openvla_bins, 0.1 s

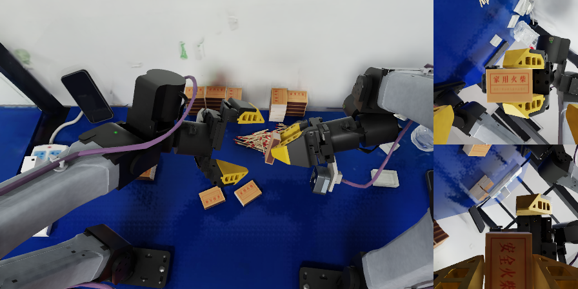R 114 7 508, -94 21 26, -18 35 -92, 35. L 58 2 494, 94 11 32, 23 -90 -37, 92. Camera 619, -7 -46 -89

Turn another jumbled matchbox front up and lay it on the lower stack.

128 128 128 128 128 128 68 132 128 129 129 129 127 254
